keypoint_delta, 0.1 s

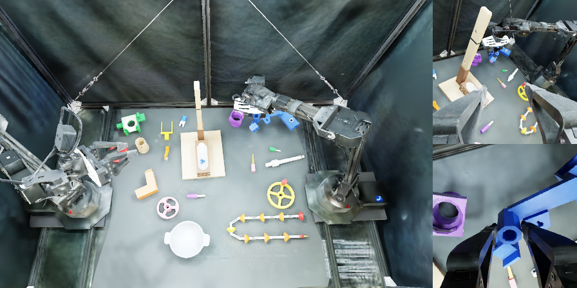R 177 948 571, 24 96 16, 95 -21 -22, 27. L -214 636 282, 76 27 59, 64 -46 -61, 45. Camera 1043, 1 90 43, 100 -2 0

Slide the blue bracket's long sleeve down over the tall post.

R501496498508498499486504505 L500500500500500500500500500
